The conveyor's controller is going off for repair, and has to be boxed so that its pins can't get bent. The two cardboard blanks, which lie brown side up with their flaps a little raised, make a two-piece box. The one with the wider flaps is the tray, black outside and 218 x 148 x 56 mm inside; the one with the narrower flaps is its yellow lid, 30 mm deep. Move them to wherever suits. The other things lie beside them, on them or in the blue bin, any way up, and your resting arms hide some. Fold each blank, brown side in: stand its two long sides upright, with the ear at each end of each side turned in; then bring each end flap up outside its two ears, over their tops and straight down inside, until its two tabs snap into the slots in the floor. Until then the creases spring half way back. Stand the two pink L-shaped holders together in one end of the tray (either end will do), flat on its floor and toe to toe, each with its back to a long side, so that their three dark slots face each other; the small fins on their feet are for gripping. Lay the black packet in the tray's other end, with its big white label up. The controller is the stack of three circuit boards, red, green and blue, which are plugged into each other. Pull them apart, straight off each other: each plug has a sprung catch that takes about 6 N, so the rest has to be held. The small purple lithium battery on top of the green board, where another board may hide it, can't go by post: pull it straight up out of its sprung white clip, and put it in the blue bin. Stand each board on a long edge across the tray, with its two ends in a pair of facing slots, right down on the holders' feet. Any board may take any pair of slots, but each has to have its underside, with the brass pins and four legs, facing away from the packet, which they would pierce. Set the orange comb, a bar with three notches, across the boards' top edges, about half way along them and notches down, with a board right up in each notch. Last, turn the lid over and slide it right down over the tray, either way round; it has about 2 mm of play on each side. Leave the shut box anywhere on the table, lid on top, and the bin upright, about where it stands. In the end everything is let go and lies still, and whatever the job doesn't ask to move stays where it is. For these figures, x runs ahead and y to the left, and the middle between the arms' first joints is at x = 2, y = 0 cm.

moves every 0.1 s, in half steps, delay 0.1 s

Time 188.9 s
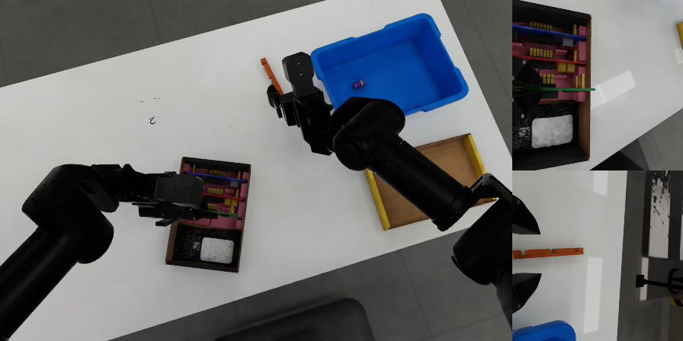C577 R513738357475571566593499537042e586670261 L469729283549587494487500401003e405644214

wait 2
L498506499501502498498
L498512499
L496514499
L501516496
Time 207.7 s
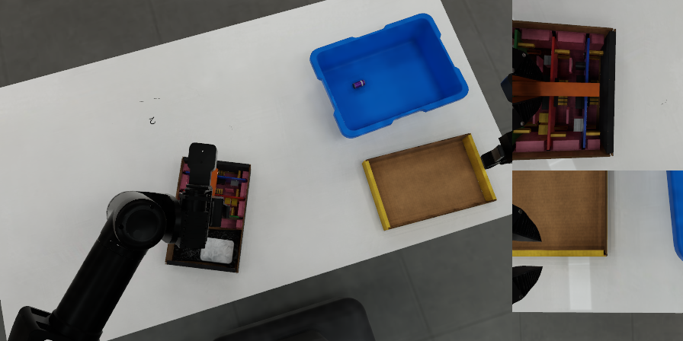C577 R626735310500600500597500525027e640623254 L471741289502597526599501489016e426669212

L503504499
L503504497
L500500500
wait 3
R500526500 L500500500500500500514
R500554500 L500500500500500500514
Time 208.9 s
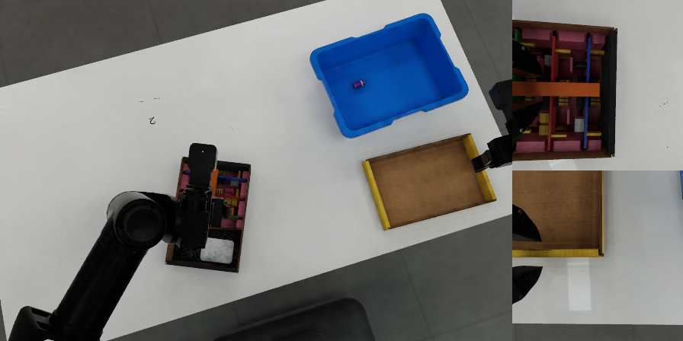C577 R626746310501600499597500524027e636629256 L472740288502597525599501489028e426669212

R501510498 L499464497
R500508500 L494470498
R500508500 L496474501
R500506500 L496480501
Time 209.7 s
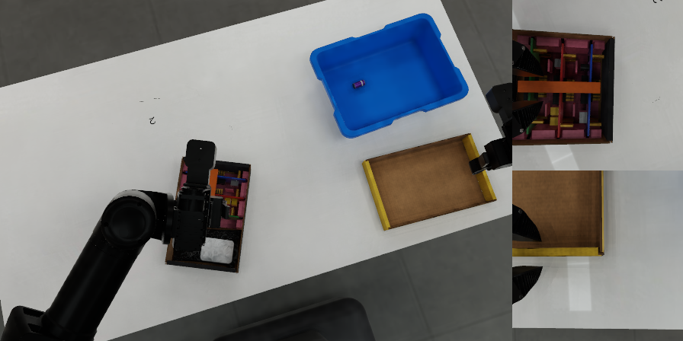C577 R626749310501600499597500524027e635631257 L472731287502597525599500489028e424667212

L496490501
L498496499
hold
hold
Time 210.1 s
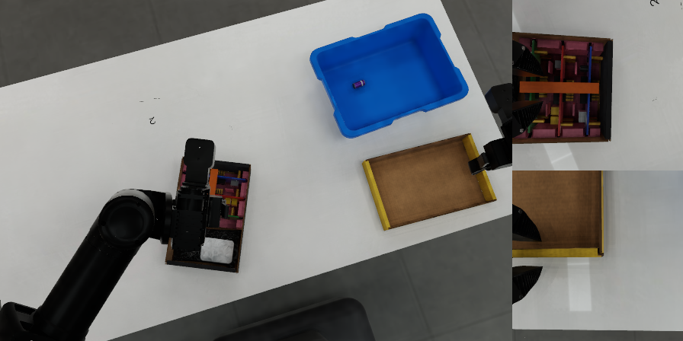C577 R626749310501600499597500524027e635631257 L472729287502597526599501489028e422665212

hold
R500500500500500500474
R500500500500500500474
R500500500500500500482
R500500500500500500492
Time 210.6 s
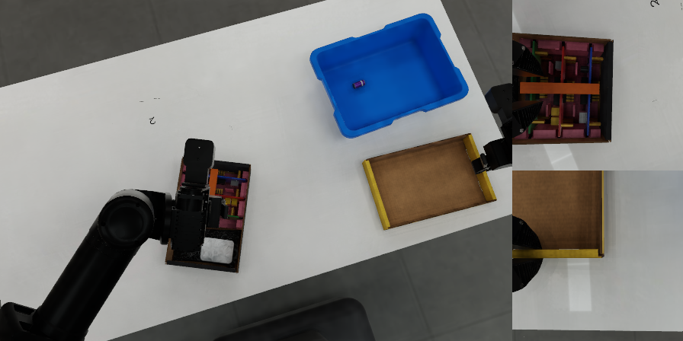C577 R626749310501600499597500524009e635631257 L471729287502597526599501489028e421665212

R500500500500500500492
R500500500500500500492
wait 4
R491466501501500503492 L508460496503494473510
R483432501503500505492 L517418493506490445510
R449412512508496513492 L506404496512488439516
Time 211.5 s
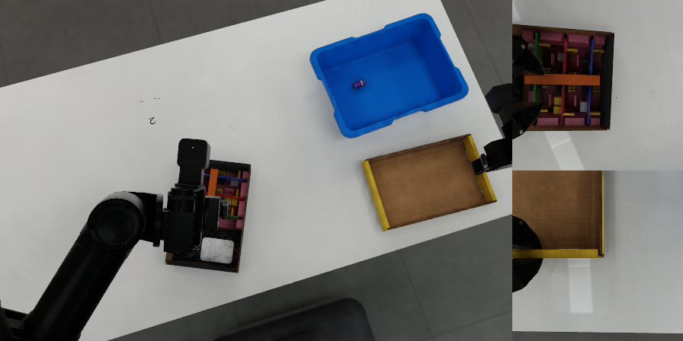C577 R625746309499600499597501524009e637629256 L474724286515595526599487491032e419664209

R413414513510494520492 L509412492514490439511
R385432514511492525492 L510416489517494438514
R381448515513492525492 L510414491521496439509
R373462512511492525492 L508404488525500445508
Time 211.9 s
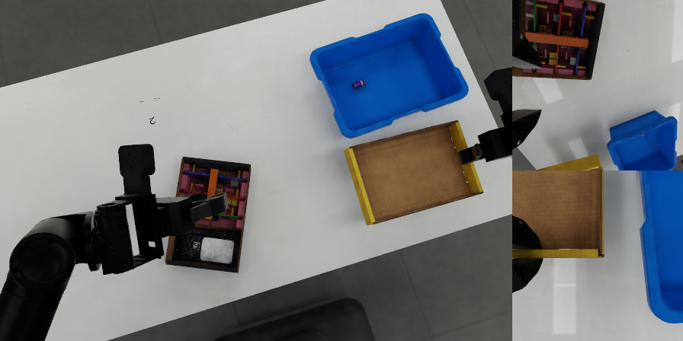C577 R607731312484599505595514527009e640621252 L478704285555575538583444491048e410660193

R376468511511494523492 L511394485527504446500
R370476511511492525492 L503438491517502470500
R367482508511492525492 L493490496504498495500
R365488507510492527492 L499504497
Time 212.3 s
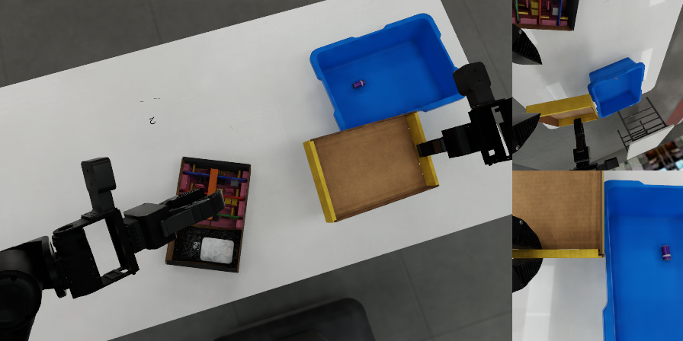C577 R578725315465593513590529534009e639624254 L480688283573550546563425480054e408659182

R367492508510492527492
R367498508510492527492e475558513
R367500508510492527492e469568511
R367512506509494529492
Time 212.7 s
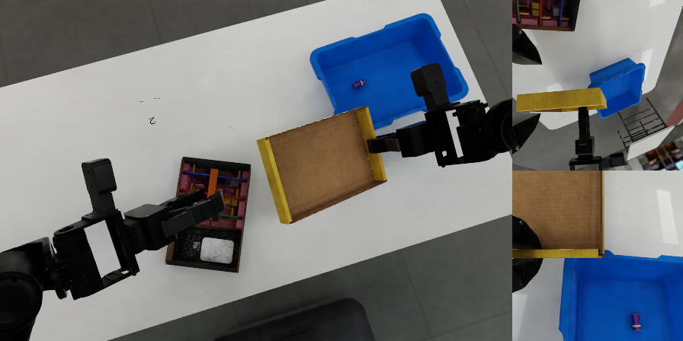C577 R551724317448584517581542541009e634633257 L479688283573550546564425480054e408659181

R372522509511494531492
R427518503506496519492
R482508498
R504500506
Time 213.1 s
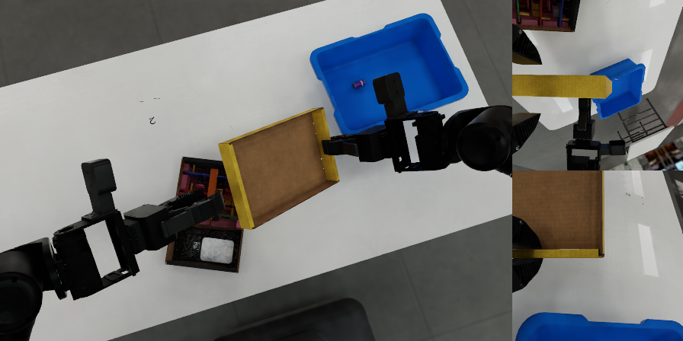C577 R535727318436575519573551546009e629642258 L479689283573550546564425480054e408659181

R503498503
hold
hold
hold
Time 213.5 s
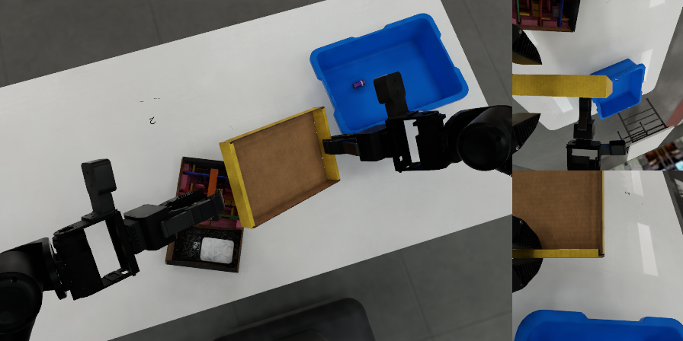C577 R535727318437575519573550546009e629642258 L479689283573550546564425480054e408659182

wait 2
L515512511
L527522520
L530522518499502497500
L522516516
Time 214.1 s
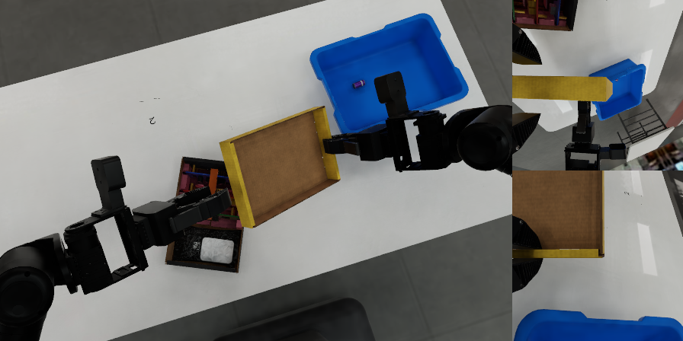C577 R535727318436575520573550546009e629642258 L482692286573550546564425481054e410662184

L521514513
L518512510
L512506508
L510504508
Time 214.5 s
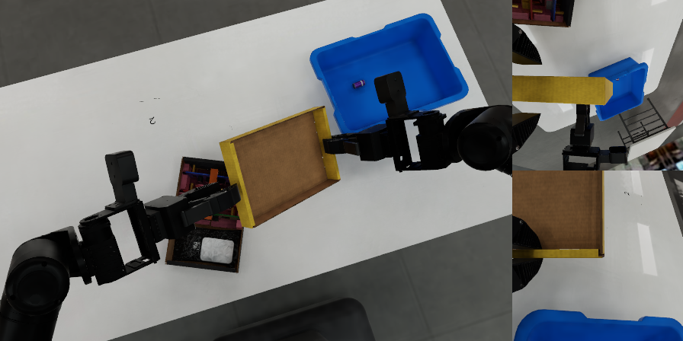C577 R535727318436575520573550546009e629642258 L486694288574550545563425481054e413665187

L512506508
L512508508
L512506508
L509504505
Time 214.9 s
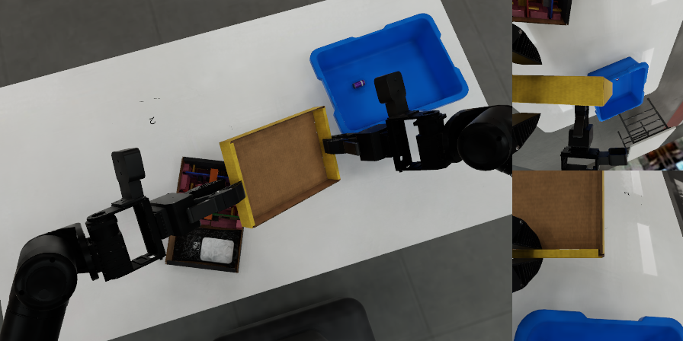C577 R535727318436575520573550546009e629642258 L488696290574550546563425481054e414666188

L506502502
hold
hold
hold
L501500503500500500465
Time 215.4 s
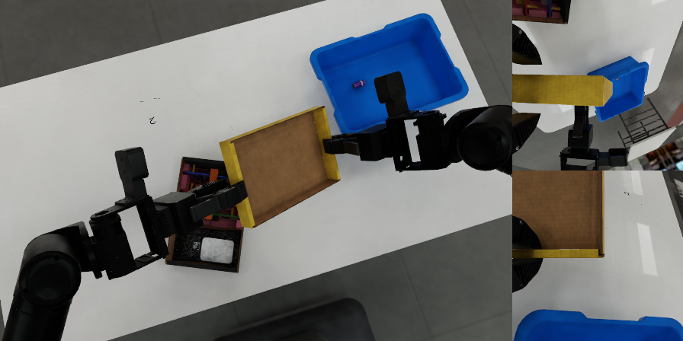C577 R535727318436575520573550546009e629642258 L489696290574550545563425480054e415666188

L499500502500500500465
L500500500500500500473
L500500500500500500488
L500500500500500500488
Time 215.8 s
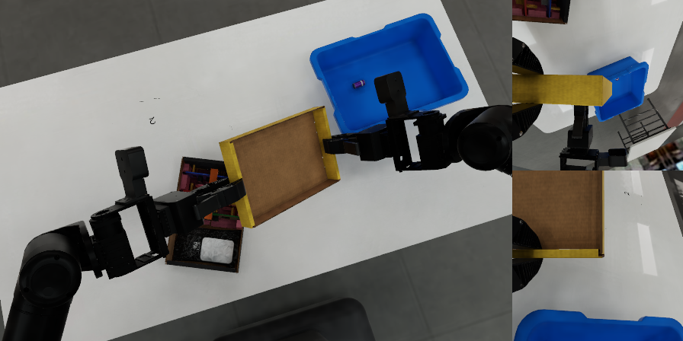C577 R535727318436575520573550546009e629642258 L489696290574550546563425480032e415666189

L500500500500500500488
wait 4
R500500500500500500514
R500500500500500500514
R500500500500500500512
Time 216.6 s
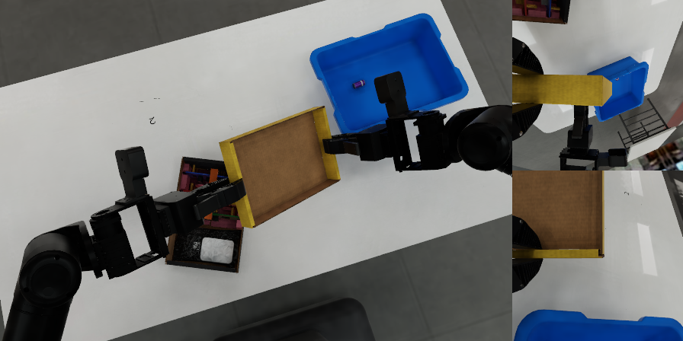C577 R535727318436575520573550546013e629642258 L489696290574550546563425480032e415666189

R500500500500500500506
hold
hold
hold
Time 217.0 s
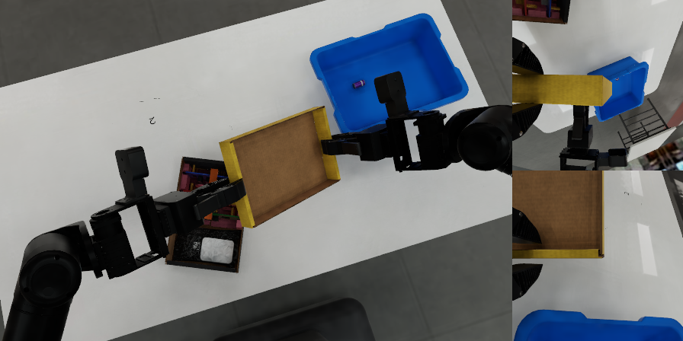C577 R535727318436575520573550546022e631639257 L489696290574550546563425480032e415666189

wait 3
R526468492
R554436483
R565436490522484497500
R553452493541466497500
R540470488544452496500 L495498490525508513490
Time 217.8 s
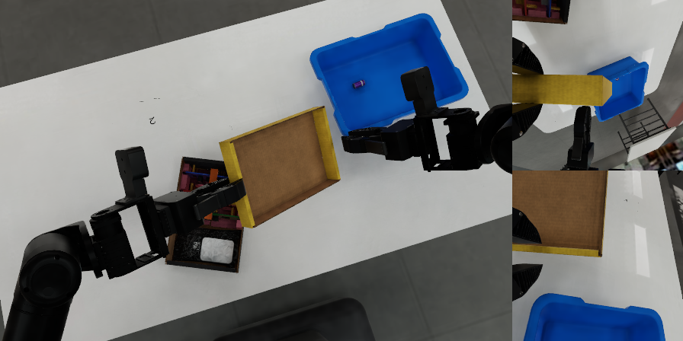C577 R546715317434572524567541561022e638630253 L489696290574550546563425480032e414666187

R535482491543446491500 L490498480548516527490
R530486493540442488500 L488498468555518531490
R532488494536440487500 L491500465557518530490
R535486501530438481500 L492502461554518533490
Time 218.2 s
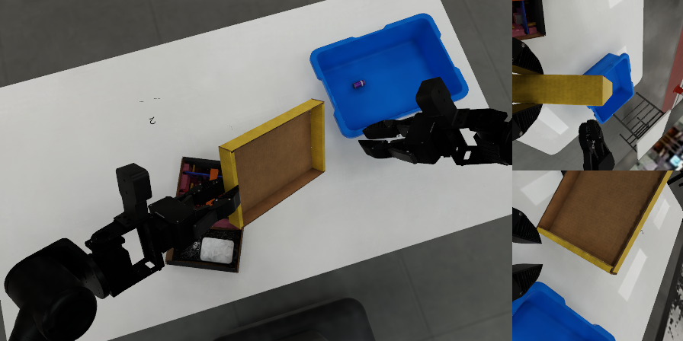C577 R552711315431570517540517590022e641623250 L486695288569546555572450452032e412663178

R541486503525438475500 L495506458552516534490
R522486510515466486500 L496506461551514536490
R506494508505492497500 L495510458551512536490
L493510459550510538490e494468449
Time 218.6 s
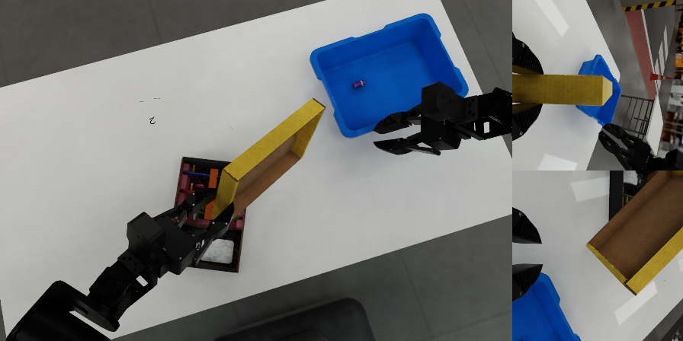C577 R557709316436576506509500600022e642622250 L483694283564539567573496432032e407655165

L491516459547508541490e496472456
L486518459547504543490
L486520459546502545490
L487528458542500546490
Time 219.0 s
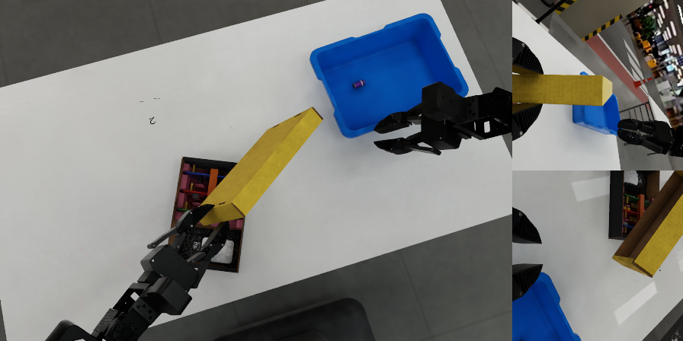C577 R557709316436577506509500600022e642622250 L479696275554529579562550439032e406648157

L487532458542498546490
L485542457541494548490
L484550454538492549490
L481564451536486550490
